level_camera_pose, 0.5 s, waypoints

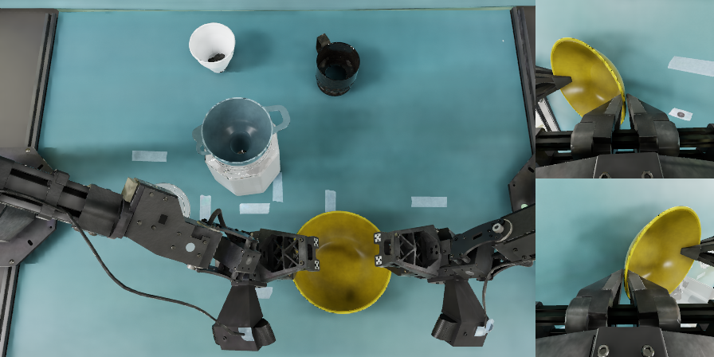R 143 724 79, -54 84 -1, -84 -54 4, 3. L 9 721 75, 53 85 -1, -85 52 -2, 2. Camera 779, -4 96 28, 100 4 0
R536681270446584499416446504003 L502680269553585499415552498002

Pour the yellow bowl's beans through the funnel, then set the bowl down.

R536686269447585499415447499000 L502685268553585500415553501000
